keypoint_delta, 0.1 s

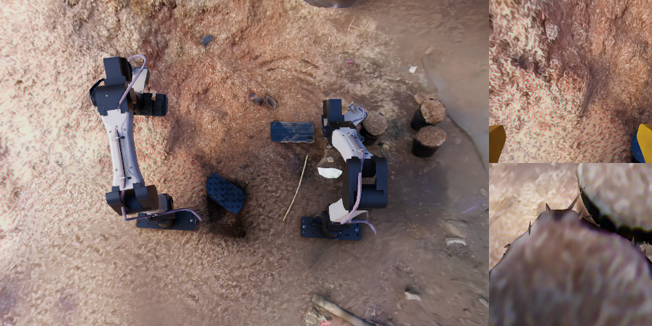R 361 1134 571, 51 77 39, 67 -7 -74, 79. L -296 919 553, 4 89 46, 100 -1 -7, 94. Camera 1227, 0 93 37, 100 0 0

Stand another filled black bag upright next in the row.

R497475502512484510500494517 L500500500500500500500500500
